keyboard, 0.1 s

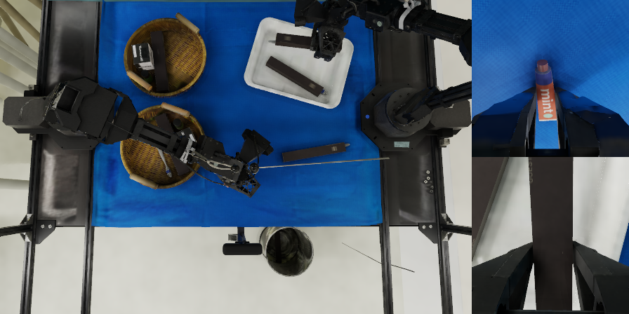R 225 871 430, -24 97 3, 16 1 99, 27. L -3 945 60, 2 100 0, 78 -1 -62, 12. Camera 958, 1 99 12, 100 -1 0

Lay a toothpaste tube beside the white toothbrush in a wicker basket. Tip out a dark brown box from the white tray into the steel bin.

R> x27 L> r2 x12
